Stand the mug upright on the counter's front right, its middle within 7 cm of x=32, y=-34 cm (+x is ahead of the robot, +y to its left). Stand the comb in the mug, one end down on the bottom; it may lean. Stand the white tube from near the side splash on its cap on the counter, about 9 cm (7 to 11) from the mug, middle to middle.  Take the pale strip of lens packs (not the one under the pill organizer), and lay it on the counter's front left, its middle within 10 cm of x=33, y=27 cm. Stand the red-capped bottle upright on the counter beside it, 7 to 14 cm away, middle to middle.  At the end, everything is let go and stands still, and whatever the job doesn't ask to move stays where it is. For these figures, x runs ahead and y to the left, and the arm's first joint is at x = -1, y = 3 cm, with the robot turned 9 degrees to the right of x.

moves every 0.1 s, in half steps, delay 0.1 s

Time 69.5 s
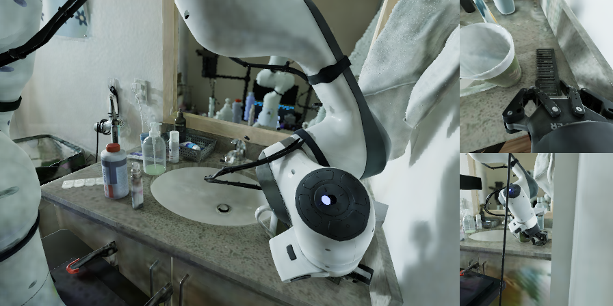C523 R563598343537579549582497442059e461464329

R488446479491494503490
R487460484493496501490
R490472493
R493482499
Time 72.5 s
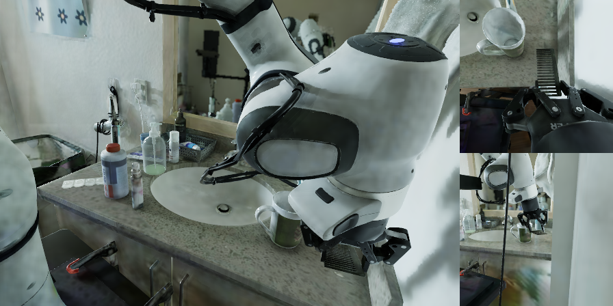C523 R556576325526593525592484464059e440456299

R450424460462476509490
R444412457455474511490
R439396472449472511490
R435388485445472512490
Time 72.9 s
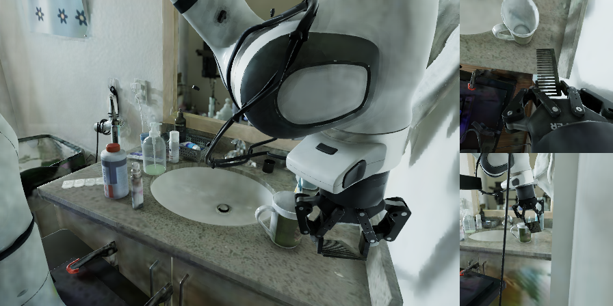C523 R550566321521597510596481481059e429456294

R432388522443472511490
R427390552443474511490
R433402583446476511490
R441414603449478511490
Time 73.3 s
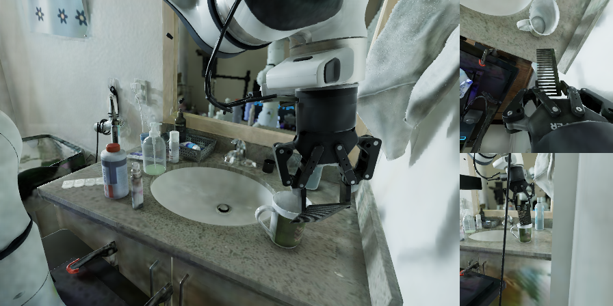C523 R539549326519597487598481502059e418456292

R463428620448476509490
R483440631445476512490
R528470621443476514490
R568500610445478515490
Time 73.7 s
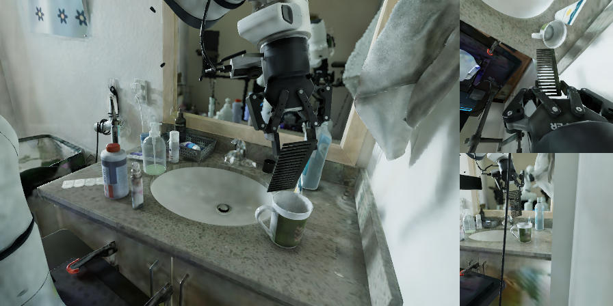C523 R531535344523591467596483521059e419456298

R592530577453484515490
R600548553460488517490
R579550529470494515490
R555544516479496515490
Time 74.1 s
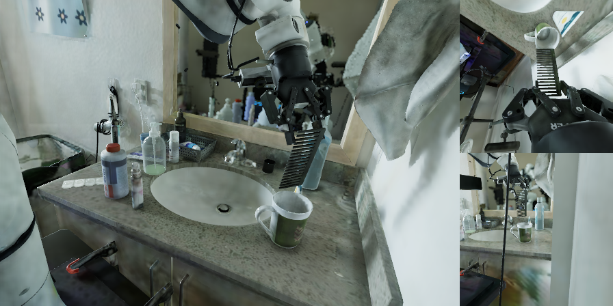C523 R542537356526583451594489533059e433454312

R530528507486498514490
R514514500490500513490
R506506497491500511490
R504506496494500511490
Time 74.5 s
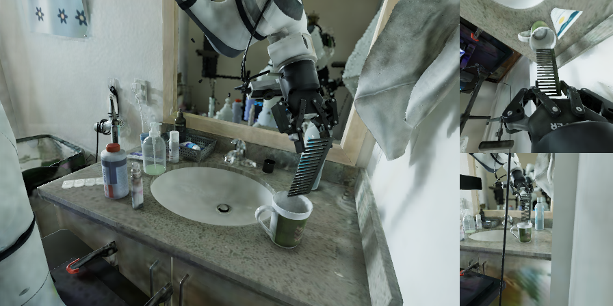C523 R547541358526581448594492534059e440456318

R503508497494498511490
R501510496493498513490
R501512499494500511490
R501512501497500508490
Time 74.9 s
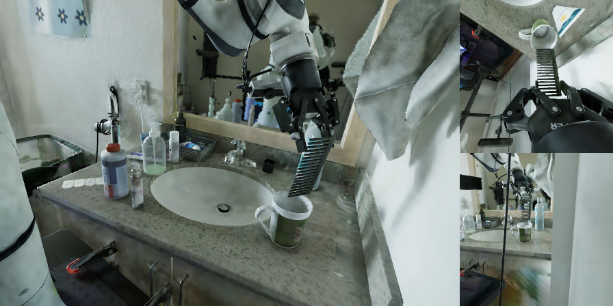C523 R547540357524581446594495535059e441456318

R500510506
R496504507
R494500506
R494496503
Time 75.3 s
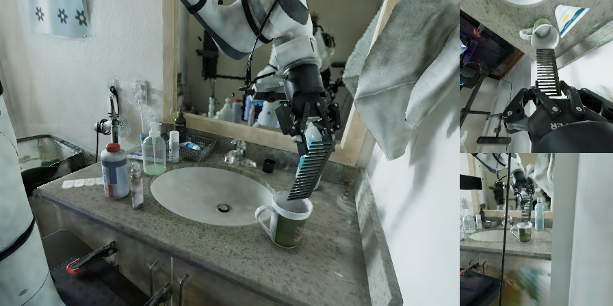C523 R548542357522581445594498535059e443456320

R494498500
R497498497
R497498497
R497498497
R497498497
R497498497
R497500497
R497500497
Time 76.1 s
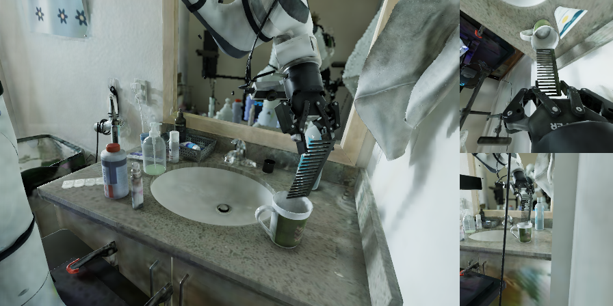C523 R547542358522581445594498534059e443456320

R497502497
R496502499
R496504499
R497504497
R499502499
R499502499
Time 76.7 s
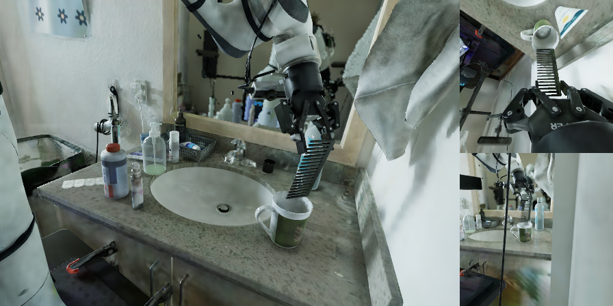C523 R547542357522581445594498534059e443456320

hold
hold
hold
hold
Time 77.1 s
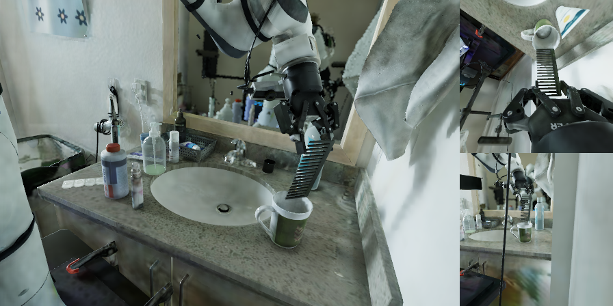C523 R547542357521581445594498534059e442456320

hold
R501516504
R500530506
R500550508
R500566511
R501574513
R501576513
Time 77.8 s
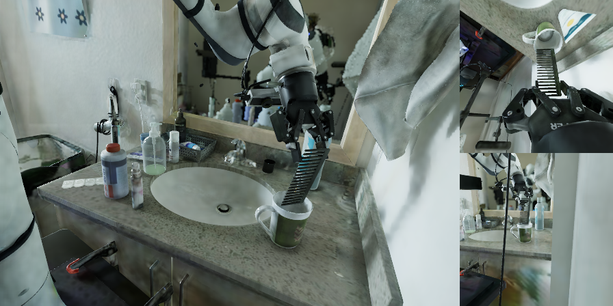C523 R545547357521581446593499535059e443456320

R506570511
R507564510
R508554509
R510548507497502494490
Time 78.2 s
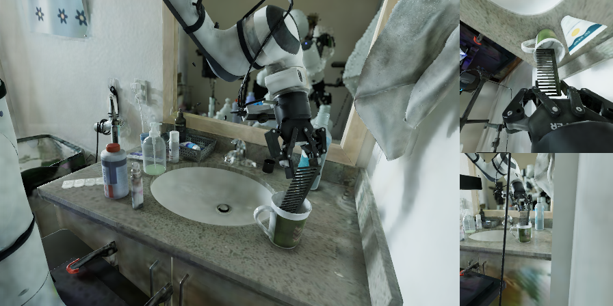C523 R544557359520582446594500535059e445457322

R511544506497502494490
R513542504497502494490
R513542504497500494490
R513542504497500494490
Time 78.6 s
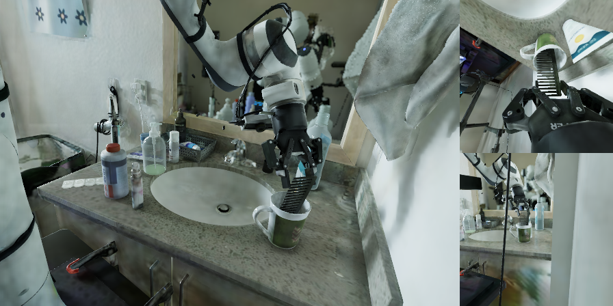C523 R544563359520582446594500534059e447458324

R513542504497500494490
R514540503497500494490
R514528503497500494490
R516518502497500494490
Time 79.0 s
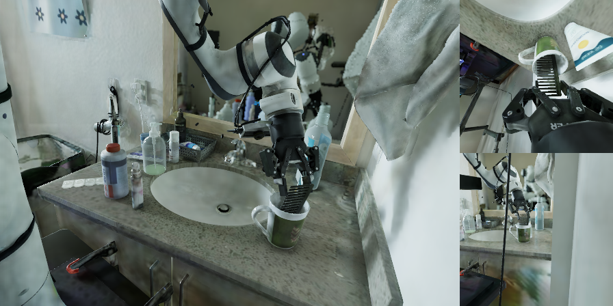C523 R543568359520582446594500534059e449458325

R516510502497500494525
R516508502497500494525
R516508502497500494525
R513508502499500496518
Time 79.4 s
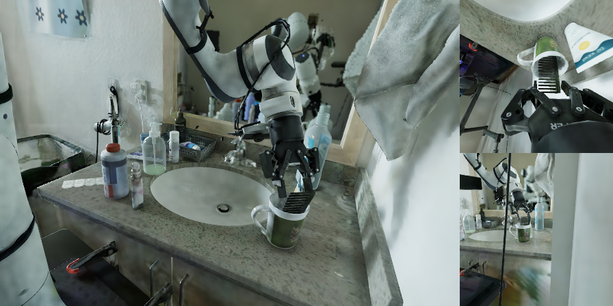C523 R544569359521582446594499535070e449459326

R510506502500500497510
R507502501
R504498501
R504496501
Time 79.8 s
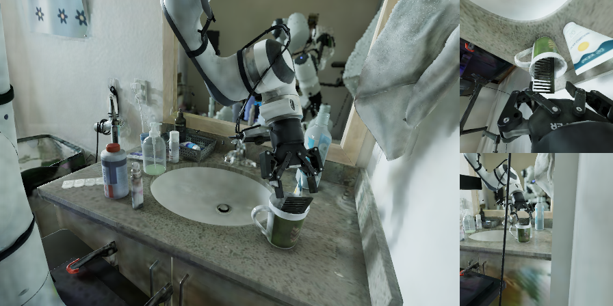C523 R545570360522581446594498535084e450459326

R501496501
R501496501
R501496501
R500498503
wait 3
R497486506
R493470513
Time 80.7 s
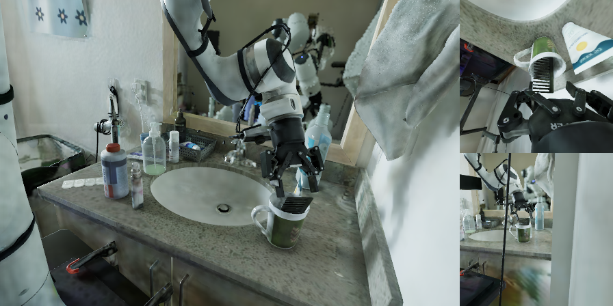C523 R545570360522581446594497535084e450459326

R488442523
R481418529
R474402528
R471398525
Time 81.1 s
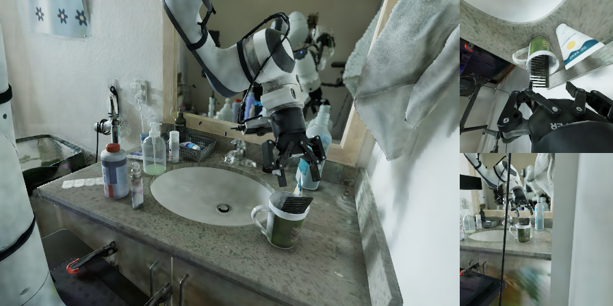C523 R546563364524581446594495535084e449459326

R472416517499502507500
R476436510499502507500
R479464504499502507500
R479484501500502508500
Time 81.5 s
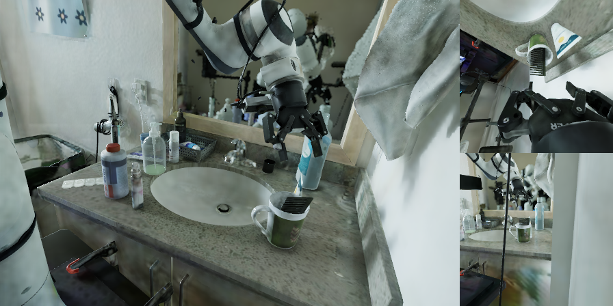C523 R545551367525580446594494535084e446458325

R479496498500500508500
R479498498500500508500
R480498497500500508500
R480498497500500508500
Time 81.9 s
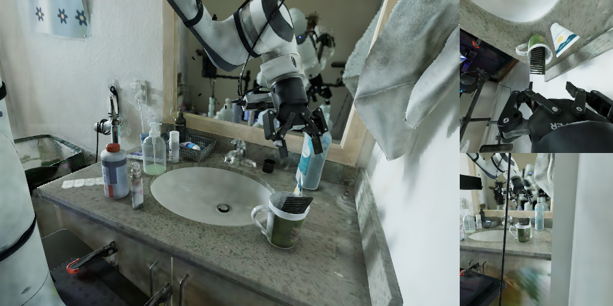C523 R545550367525580446594495535084e445458324

R483496497499500507500
R490494498
R496496499
hold
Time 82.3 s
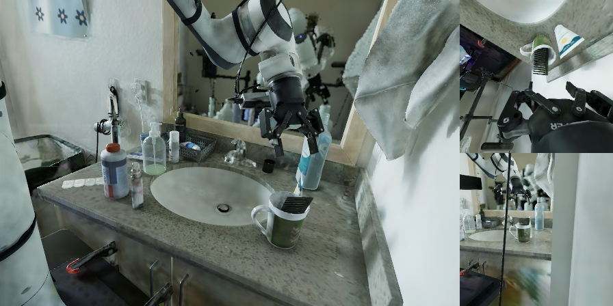C523 R542549367522581445594498535084e445457324

hold
hold
hold
hold
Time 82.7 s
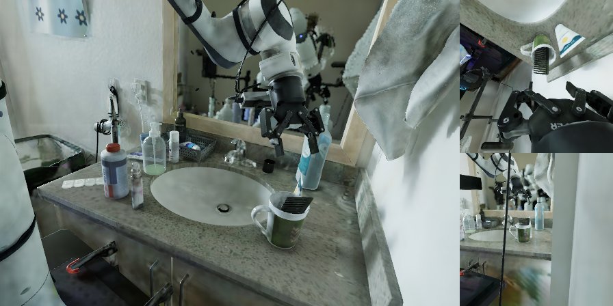C523 R543549366522581445594498535084e445457324

hold
hold
hold
hold
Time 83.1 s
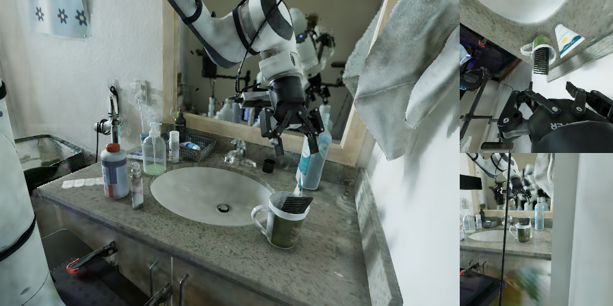C523 R542549367522581445594498535084e445457324

hold
hold
hold
hold
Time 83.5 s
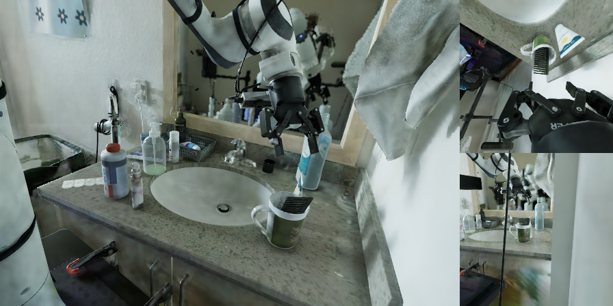C523 R542549367522581445594498535084e445457324

hold
hold
hold
hold
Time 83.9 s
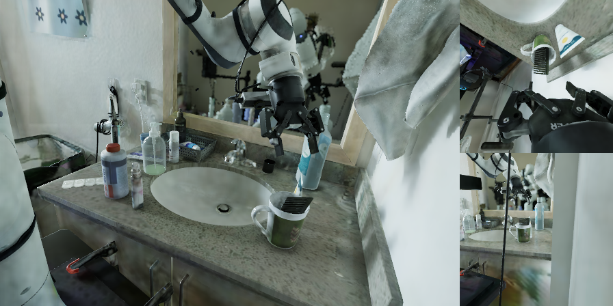C523 R542549367522581445594498535084e445457324

done
